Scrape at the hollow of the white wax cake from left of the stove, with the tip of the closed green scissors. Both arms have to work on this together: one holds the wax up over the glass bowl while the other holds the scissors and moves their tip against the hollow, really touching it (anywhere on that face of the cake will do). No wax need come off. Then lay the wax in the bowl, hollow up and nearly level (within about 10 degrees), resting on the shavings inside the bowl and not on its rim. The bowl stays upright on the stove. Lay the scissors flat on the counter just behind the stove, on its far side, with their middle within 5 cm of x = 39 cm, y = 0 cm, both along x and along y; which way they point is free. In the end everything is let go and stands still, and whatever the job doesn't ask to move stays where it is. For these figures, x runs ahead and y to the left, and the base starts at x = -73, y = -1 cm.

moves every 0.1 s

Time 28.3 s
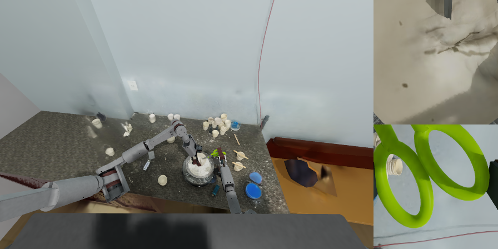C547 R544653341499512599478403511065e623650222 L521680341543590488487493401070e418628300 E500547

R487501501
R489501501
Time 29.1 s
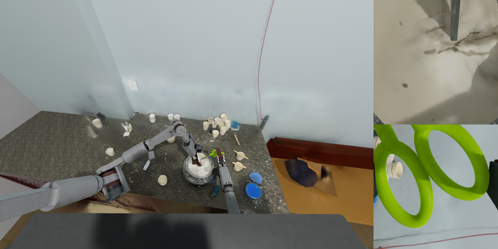C547 R543653341498512599479403511065e621650218 L521680341543590488487493401070e418628300 E500547

R509501499e504498490
R501500500e496500491
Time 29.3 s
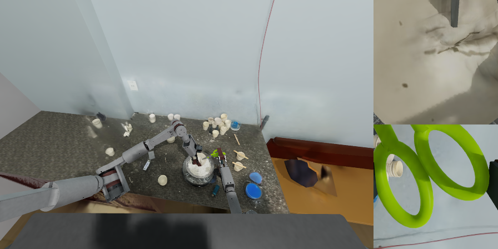C547 R544653341498512599479403511065e622650216 L521680341543590488486493401070e418628300 E500547

R495501500
R490501501
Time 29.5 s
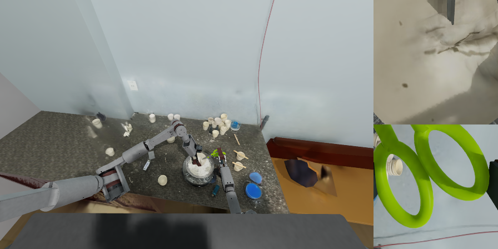C547 R544653341498512599478403511065e621650216 L521680341543590488487493401070e418628300 E500547

R487501502
R488500502
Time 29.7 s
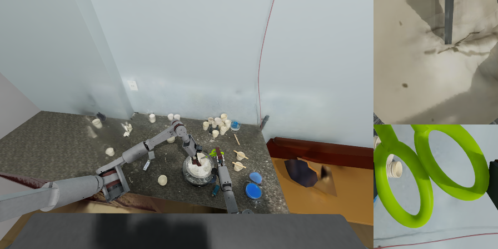C547 R542653342499512599479403511065e618651216 L521680341543590488487493401070e418628300 E500547

R491501501
R499501500e495501493
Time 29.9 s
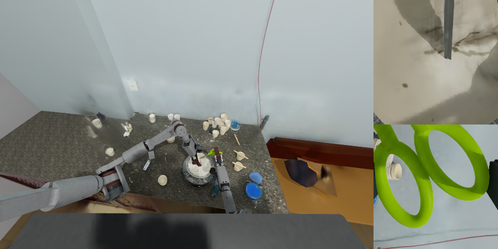C547 R540653342498512599478403511065e616651216 L521680341543590488487493401070e418628300 E500547

R506501499e501499491
R511501498
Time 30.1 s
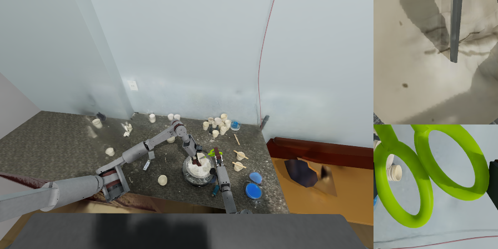C547 R540653341498512599479403511065e617651215 L521680340543590488486493401070e418628300 E500547

R511500498
R508500499
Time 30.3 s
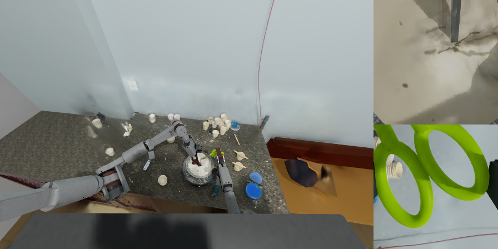C547 R543653341498512599479403511065e619650214 L521680341543590488486493401070e418628300 E500547

R506501499
R506501499
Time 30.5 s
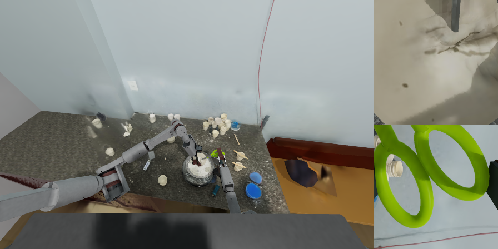C547 R543653341498512599479403511065e619650214 L521680341543590488486493401070e418628300 E500547

R506500500e501498492
R506500500e500499491
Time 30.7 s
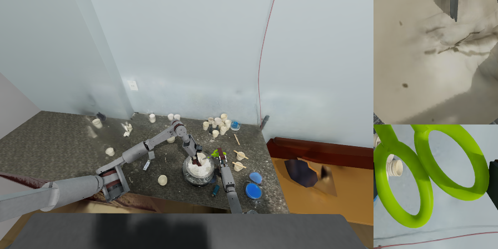C547 R545653341498512599479403511065e620649212 L521680341543590488486493401070e418628300 E500547

R505501499
R504501499
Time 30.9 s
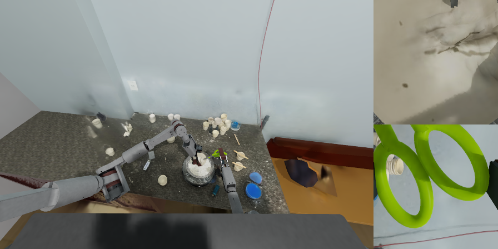C547 R546653341498512599479403511065e620649211 L521680341543590488486493401070e418628300 E500547

R504500499
R504500499
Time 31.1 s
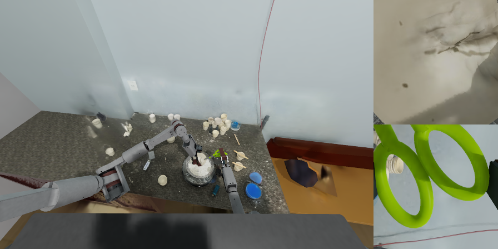C547 R547653340498512599479403511065e621649211 L521680341543590488486493401070e418628300 E500547

R502501500
Re497500495
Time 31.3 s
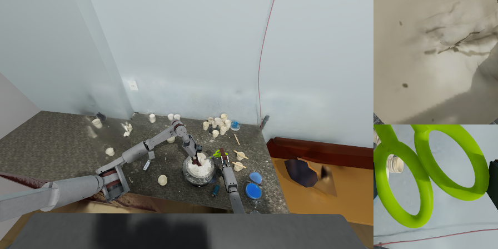C547 R547653340498512599479403511065e621649211 L521680341543590488486493401070e418628300 E500547

Re497500495
hold
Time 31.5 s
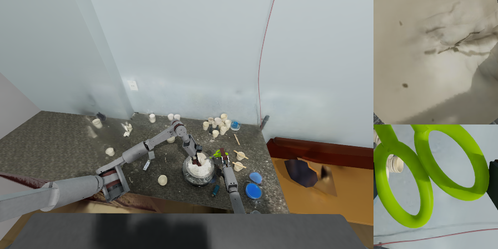C547 R547653340498512599479403511065e621649210 L521680341543590488486493401070e418628300 E500547

hold
hold
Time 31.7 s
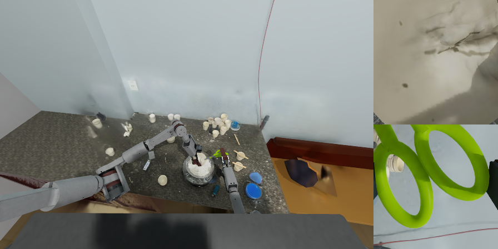C547 R548653340498512599479403511065e621649210 L521680341543590488486493401070e418628300 E500547

hold
R509494503497502502490 L499503500
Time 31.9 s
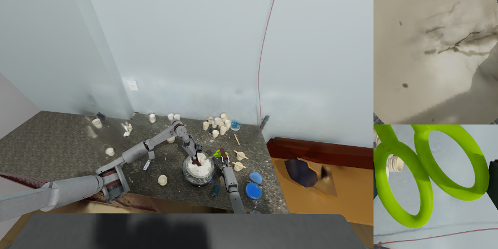C547 R548653341499513599479403512065e621649210 L521680340543590488487493401070e418628300 E500547

R518488507493503504490 L500505500
R513494518487506508490 L500508500
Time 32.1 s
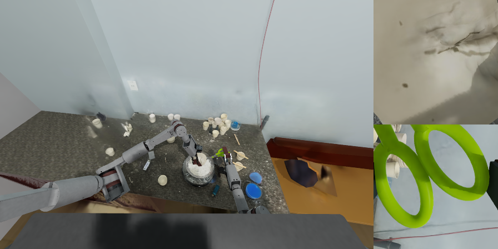C547 R552653342502522598482404522066e620649212 L521680341543589488487494401070e418628300 E500547

R506504529483509511490e460515527 L499509500
R500507538481511514490e443517541 L500509499
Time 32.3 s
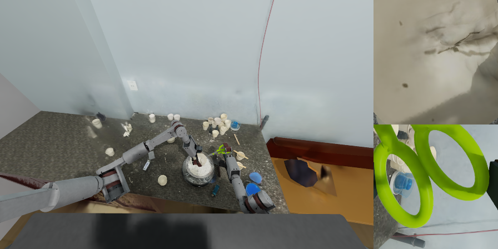C546 R555656354506536593491407536066e613653224 L523683345544589489487494401070e420630303 E500547

R497514542478512515490 L500509500
R493513545478512515490 L500509500
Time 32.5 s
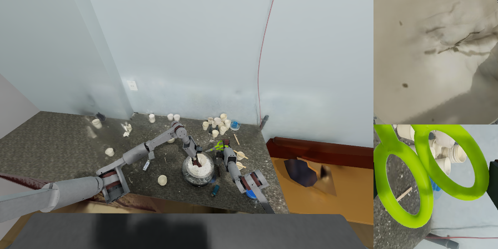C546 R555660362509553585504415552066e600656236 L523685345544589489487494401070e420630303 E500547

R492513544478512514490 L499509500
R492512544478512514490 L499509500
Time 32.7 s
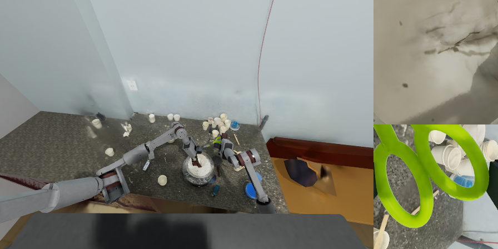C546 R554664371511568573517427566066e588654251 L523686345544589489487494401070e420630302 E500547

R492515542477512514490 L500508500
R492518537477512514490 L500506499
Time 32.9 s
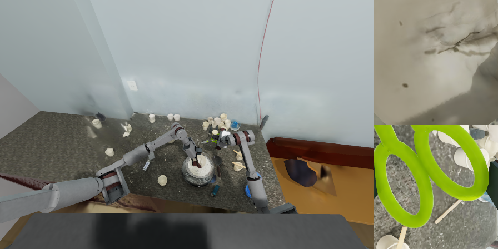C546 R553668379509581558529442576066e579650266 L523688346544589489488493401070e420631302 E500547

R493522532478513514490 L500505499
R492535526481511511490 L499505500
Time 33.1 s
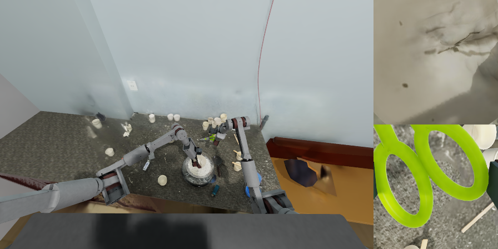C546 R551675385506590544541458581066e573644278 L523689345544589489488494401070e420631302 E500547

R490544521483509509490e497478539 L499505500
R491550511484508508490e504484530 L500505500e504503496
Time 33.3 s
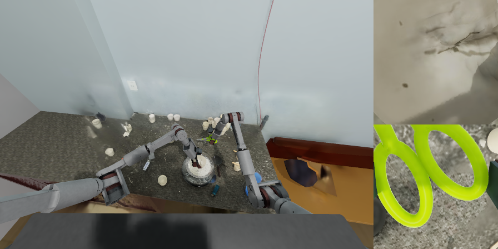C546 R547685389501595532548472583066e572639285 L523690345543589489487494401070e420631301 E500547

R492552505486507508490 L500505500e505503496
R492553502486507508490 L501505499
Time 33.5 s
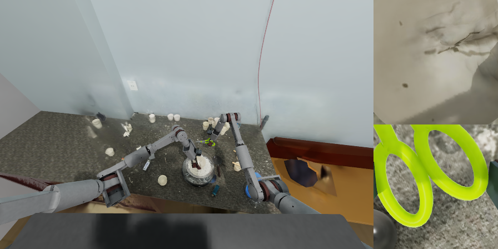C546 R547697389497598521553483583066e573636290 L523692345543590488487493401070e420632301 E500547

R492554500486507507490 L500505500
R494543499490506505490 L499505500
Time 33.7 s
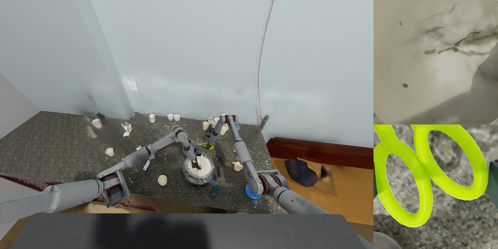C546 R545708389493599512557494582066e573633295 L523692345543589488487493401070e420632300 E500547

R495532498492505504490 L500505499
R497523501496503502490 L500505499
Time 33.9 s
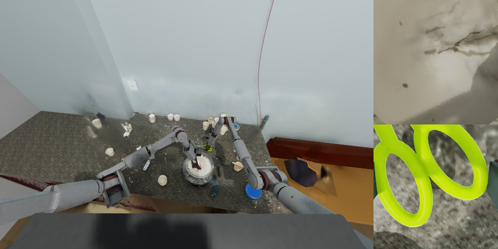C546 R544713389491599508559499580066e573630298 L523693345543589489487494401070e420632300 E500547

R499516501 L499505500
R500515499e506501502 L500505500
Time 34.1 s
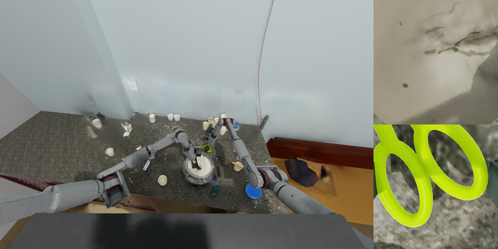C547 R542715385491599508560499580066e571628294 L521693341543589488487494401070e418631296 E500547

R500516499e507501502 L500505500
R502510500 L499503500
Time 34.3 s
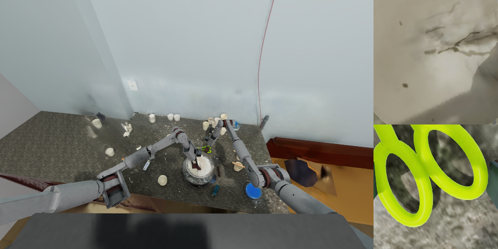C547 R542719385491599508560499580066e573628295 L521693341543589488487493401070e419631296 E500547

R500502500
hold
